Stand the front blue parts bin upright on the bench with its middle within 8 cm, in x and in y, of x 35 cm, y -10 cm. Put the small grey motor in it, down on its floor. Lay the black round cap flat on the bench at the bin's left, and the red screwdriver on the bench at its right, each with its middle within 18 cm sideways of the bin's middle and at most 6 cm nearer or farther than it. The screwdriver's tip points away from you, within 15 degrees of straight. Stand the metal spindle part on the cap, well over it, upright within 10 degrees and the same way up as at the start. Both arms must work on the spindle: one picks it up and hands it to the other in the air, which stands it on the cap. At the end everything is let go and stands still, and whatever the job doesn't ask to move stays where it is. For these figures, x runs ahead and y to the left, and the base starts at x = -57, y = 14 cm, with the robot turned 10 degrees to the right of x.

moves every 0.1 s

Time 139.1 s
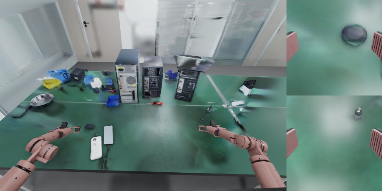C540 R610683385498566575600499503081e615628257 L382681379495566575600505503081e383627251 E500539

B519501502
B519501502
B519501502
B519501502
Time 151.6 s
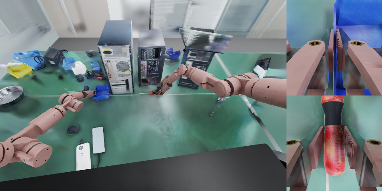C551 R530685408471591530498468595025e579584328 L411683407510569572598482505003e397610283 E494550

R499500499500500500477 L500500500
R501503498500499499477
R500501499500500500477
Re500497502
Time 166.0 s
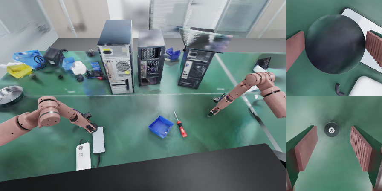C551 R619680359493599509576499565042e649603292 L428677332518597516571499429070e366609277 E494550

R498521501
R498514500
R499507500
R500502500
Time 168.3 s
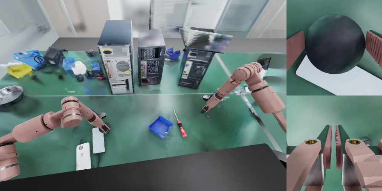C551 R596667353493599509573499568005e641605300 L449678332517597516571500429070e382611282 E494550

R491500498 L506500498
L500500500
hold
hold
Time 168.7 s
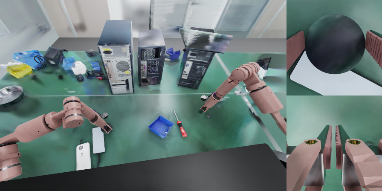C551 R594667353493599509573499569005e640605300 L450678332518597516570499429070e385611282 E494550

R504501501500500500540 L509501500
R509502501500500500540 L519501500
R517503503500501500534 L536501499
R524504504500502500515 L549501498
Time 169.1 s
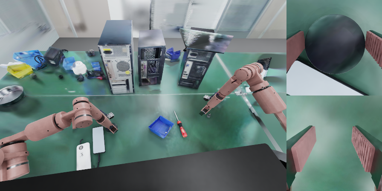C551 R600668354493599508574499567047e643604299 L460679332517597516571500430070e394610284 E494550

R531505504500502500505 L556501498e555497498
R535506504 L557501498e558494495
R532506504500502500500 L557500496
R527506503 L554500498
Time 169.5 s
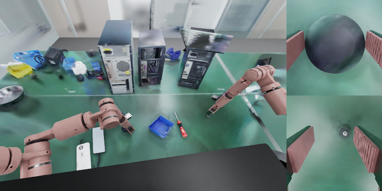C551 R613670356493599509575499566049e649602295 L484680332517597516571500430070e415607284 E494550

R519504502 L540500499
R512502501 L526499499
R506501501 L513499499
L504499500
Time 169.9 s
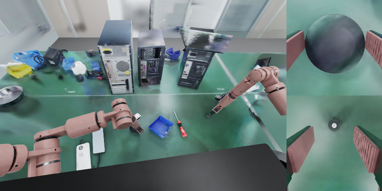C551 R618671357493599509576499565049e651601294 L494680332517597516571500429070e424602285 E494550

hold
hold
hold
L500507499
L500515499500499501490
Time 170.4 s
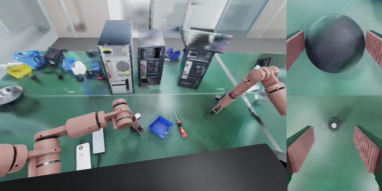C551 R618671357493599509576499565049e652601294 L494680333517597517571500429070e424602285 E494550

L499517499
L500515499
L500512500
L500508500
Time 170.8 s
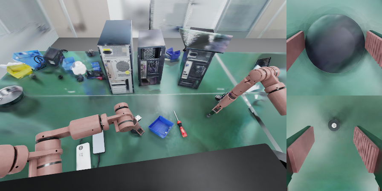C551 R618671357493599509576499565049e652601294 L494687333516597517572501430070e426602284 E494550

L500504500
L500502500
L500501500500500500514
L500500500500500500512
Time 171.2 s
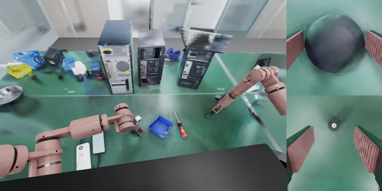C551 R618671357493599509576499565049e652601294 L494688333516597517572501430074e426602284 E494550

L500500499500501500510
hold
hold
hold
R499507500500501500492
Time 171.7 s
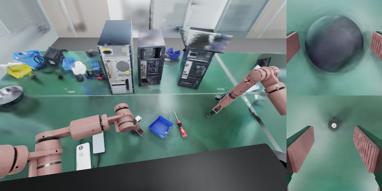C551 R618672357493599509576499565048e651601293 L494688333516597517571501430080e426602284 E494550

R499514501500501500492
R498522501499501500494
R498528501
R498523501
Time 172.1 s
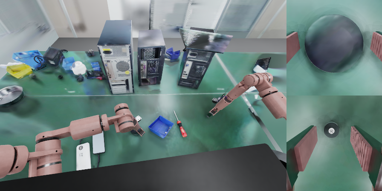C551 R618680358494599509577499564042e649604292 L494688333516597517571501430080e426602284 E494550

R498517500
R498513500
R499510500
R500505500
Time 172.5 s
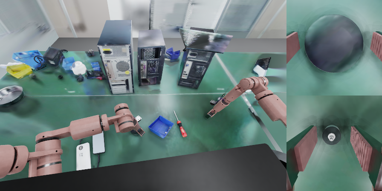C551 R617686358494599508577500564042e647605292 L494688333516597517571501430080e426602284 E494550

hold
R500501500500500500460
R500501500500500500460
R500500500500500500472
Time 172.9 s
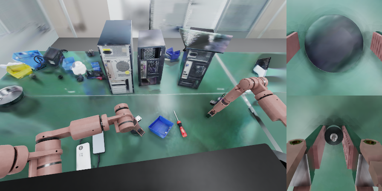C551 R617686358493599508577500564020e647606292 L494688333516597517571501430080e426602284 E494550

R499500500500500500481
R500501500500500500481
R500500500500500500481
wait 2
R500495500
R500490500
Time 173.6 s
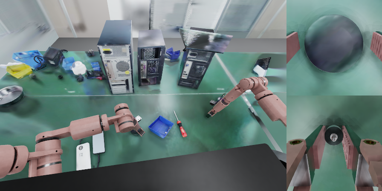C551 R617686358493599508577500564020e647606292 L494688333516597517571501430080e426602284 E494550

R500494500
hold
hold
hold
R497492499
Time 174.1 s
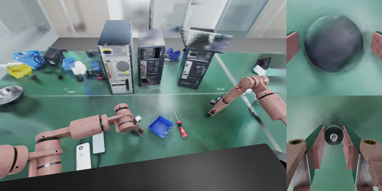C551 R617684358493599508576500564020e647605292 L494688333516597517571501430080e426602284 E494550

R495483499
R492474499
R489469498
R479473497501498500490
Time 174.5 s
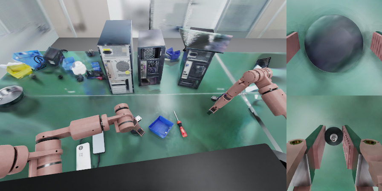C551 R612673357493599508576500564020e647603295 L494688333516597517571501430080e426602284 E494550

R469478495
R460488493500497500490
R454497492500496500490
R452499491500496500490
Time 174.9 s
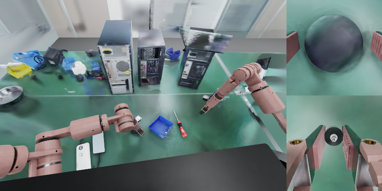C551 R597668354494599508574499567020e641605300 L494688333516597517571501430080e426602284 E494550

R451500490500496500490
R451500490501496501490
R451499490501496501490
R451499489500496500490
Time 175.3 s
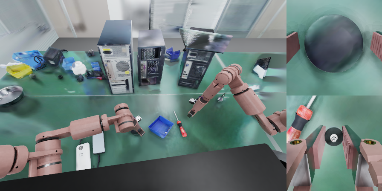C551 R574668348493599508570499571020e626610303 L494688333516597517571501430080e426602284 E494550

R451499490500496500490
R451500490500496501490
R451500490500496501490
R451499490500496500490
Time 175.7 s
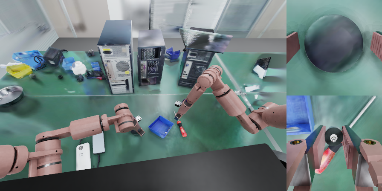C551 R553668343492599508566499575020e609612306 L494688333516597517571501430080e426602284 E494550

R451499490500496500490
R452499490500497501490
R453499489500497501490
R464499492500497500490
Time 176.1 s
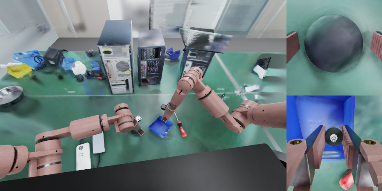C551 R534668338492599507562499578020e594611306 L494688333516597517571501430080e426602284 E494550

R474499494
R487500497
R497500499
hold
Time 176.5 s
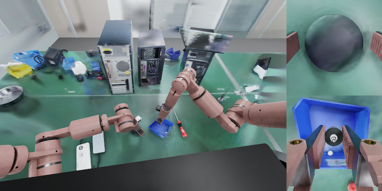C551 R529668337492599507561499579020e589611305 L494688333516597517571501430080e426602284 E494550

hold
R500507499
R501515499
R502526498
R502534497
